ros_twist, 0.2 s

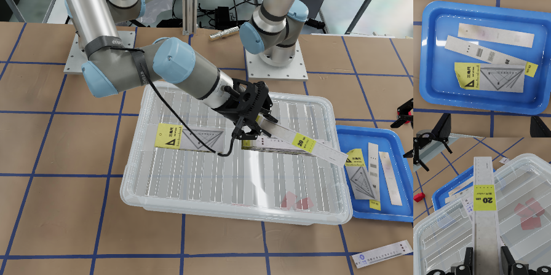R 524 202 277, 6 76 -65, 80 -42 -42, 34. L 533 578 224, 0 0 -100, 100 0 0, 88. Camera 870 7 830, -49 6 -87, 2 100 6

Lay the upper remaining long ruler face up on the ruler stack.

right_twist: {linear: {x: 0.001, y: 0.003, z: -0.034}, angular: {x: -0.29, y: -1.25, z: 1.10}}
right_gripper: {position: 0.023}
left_twist: {linear: {x: 0.000, y: 0.000, z: 0.002}, angular: {x: 0.00, y: 0.00, z: 0.00}}
left_gripper: {position: 0.088}
